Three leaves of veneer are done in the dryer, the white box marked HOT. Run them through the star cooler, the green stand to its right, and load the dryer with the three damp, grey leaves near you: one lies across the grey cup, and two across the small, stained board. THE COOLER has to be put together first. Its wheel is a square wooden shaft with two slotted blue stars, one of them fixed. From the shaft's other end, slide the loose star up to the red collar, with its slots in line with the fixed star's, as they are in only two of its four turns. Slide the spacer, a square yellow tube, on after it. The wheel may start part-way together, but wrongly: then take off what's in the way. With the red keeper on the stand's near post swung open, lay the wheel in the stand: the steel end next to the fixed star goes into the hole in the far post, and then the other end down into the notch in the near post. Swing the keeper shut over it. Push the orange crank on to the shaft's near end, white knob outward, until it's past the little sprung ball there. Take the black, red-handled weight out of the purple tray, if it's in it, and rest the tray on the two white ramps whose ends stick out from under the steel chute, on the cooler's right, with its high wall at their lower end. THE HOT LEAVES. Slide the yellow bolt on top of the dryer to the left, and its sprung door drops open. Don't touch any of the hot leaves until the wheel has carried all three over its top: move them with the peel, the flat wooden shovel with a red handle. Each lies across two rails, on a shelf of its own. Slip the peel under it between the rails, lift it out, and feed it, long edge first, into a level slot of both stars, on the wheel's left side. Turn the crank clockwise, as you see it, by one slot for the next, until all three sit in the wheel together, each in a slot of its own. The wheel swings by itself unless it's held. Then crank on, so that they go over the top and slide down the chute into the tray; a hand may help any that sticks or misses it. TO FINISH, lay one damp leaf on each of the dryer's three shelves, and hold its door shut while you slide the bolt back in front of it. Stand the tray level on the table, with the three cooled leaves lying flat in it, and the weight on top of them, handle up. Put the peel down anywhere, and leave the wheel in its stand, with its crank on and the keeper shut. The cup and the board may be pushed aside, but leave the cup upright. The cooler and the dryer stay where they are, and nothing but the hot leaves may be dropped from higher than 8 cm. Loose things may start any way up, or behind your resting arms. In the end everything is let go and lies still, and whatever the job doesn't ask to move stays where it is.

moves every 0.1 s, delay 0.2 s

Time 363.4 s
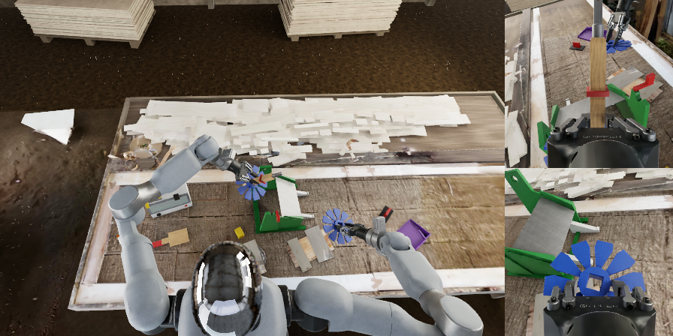C556 R598807376462573556592528526055e624700261 L506773412572569492474516405022e391719355

R478480509501502506490 L485513502501498510490
R473476511502501507490 L482514503501497512490
R480482508502500505490 L488509502500498508490
R482484507501501505490 L490509500500499508490
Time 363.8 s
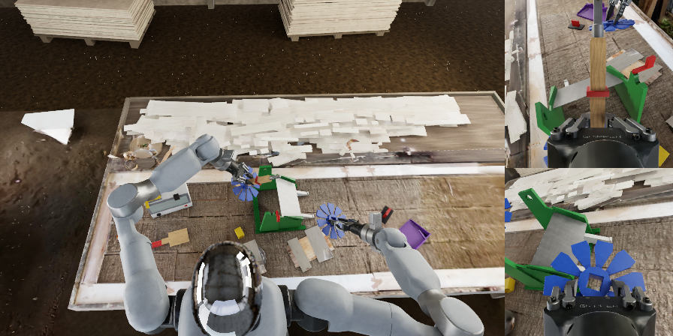C556 R589800379457569558590535525055e624700260 L500778414562578496476514404022e391715355

R477481510501502506490 L485513502501498510490
R471476512502501507490 L483514503501497512490
R479483508501500505490 L489509501501498508490
R480483508501501505490e501497505 L497503500500500503490
